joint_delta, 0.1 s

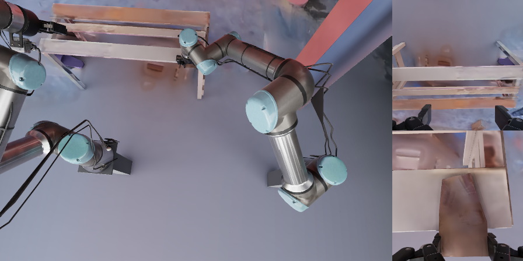R joints 131 -43 72 -126 -97 -138, 524 96 440, 18 -1 -98, -3 -100 0, 62. L joints 72 -127 111 -102 -82 -14, 369 557 847, 49 -1 -87, 3 100 0, 87. Camera -143 19 1517, 28 2 -96, 8 -100 1

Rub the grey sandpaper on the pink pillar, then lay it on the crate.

R494466527498494493482
